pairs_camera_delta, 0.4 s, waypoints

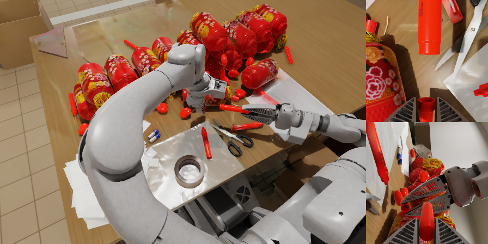R 230 -42 809, -96 -19 20, -3 -64 -76, 20. L 80 -54 886, 19 35 92, -21 93 -31, 23. Camera 749, 0 -58 -81

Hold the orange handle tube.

R: position x=+0 y=+0 z=+0 rotation rx=+0.0 ry=+0.0 rz=+0.1 grip=-20 | L: position x=+8 y=+10 z=+21 rotation rx=+1.1 ry=-3.9 rz=+1.7 grip=-23
